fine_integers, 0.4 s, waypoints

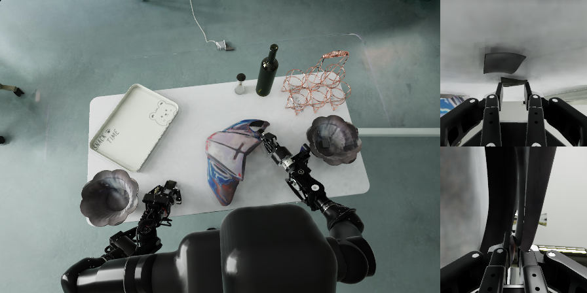R 479 -147 66, 86 47 -20, 19 6 98, 10. L 294 252 16, 75 -21 -62, 27 96 0, 33. Camera 74 49 1166, 31 -1 -95, -8 -100 -1
47924,-14748,6552,10810,17299,14543,977,29435,25233,1646,3026,22292,-1410,3285

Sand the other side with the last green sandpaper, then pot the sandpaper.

47531,-14946,5664,10914,17549,14346,0,29469,25215,3416,3023,22300,-1409,0
